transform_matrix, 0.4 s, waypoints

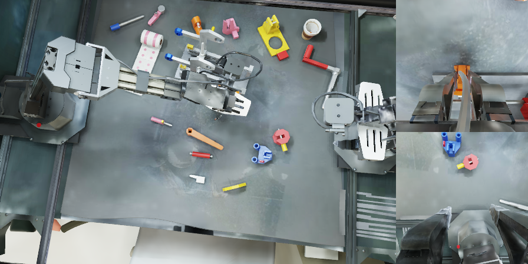R -36 -281 244, -1 25 -97, 100 2 -1, 50. L 63 -31 27, 26 -8 -96, 24 97 -2, 12. Camera -196 22 919, 19 1 -98, 9 -100 1
right matrix: -0.019 1.000 -0.013 -0.036 0.969 0.022 0.248 -0.281 0.248 -0.008 -0.969 0.244; gripper: 0.050
left matrix: -0.935 0.244 0.257 0.063 0.231 0.970 -0.081 -0.031 -0.269 -0.016 -0.963 0.027; gripper: 0.012

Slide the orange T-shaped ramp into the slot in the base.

right matrix: -0.018 1.000 -0.014 -0.036 0.969 0.021 0.247 -0.281 0.247 -0.009 -0.969 0.244
left matrix: -0.937 0.228 0.264 0.085 0.215 0.974 -0.076 -0.034 -0.274 -0.015 -0.962 0.028; gripper: 0.006
